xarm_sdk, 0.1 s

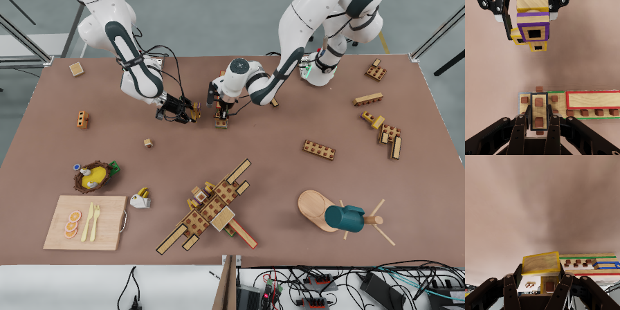R 292 -185 76, 4 71 -71, -100 7 0, 64. L 285 -45 68, -2 -26 -97, -100 8 0, 32. Camera 827 28 939, -34 -2 -94, 0 100 -2
right.set_servo_cartesian([292.1, -185.3, 76.2, 179.8, 45.1, -93.9])
right.set_gripper_position(605)
left.set_servo_cartesian([285.2, -45.3, 67.9, -179.9, -15.1, -94.7])
left.set_gripper_position(300)

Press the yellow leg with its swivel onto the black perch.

right.set_servo_cartesian([292.1, -185.1, 76.0, 179.8, 45.1, -93.9])
right.set_gripper_position(220)
left.set_servo_cartesian([283.1, -39.7, 46.4, -180.6, -14.8, -94.4])
left.set_gripper_position(0)
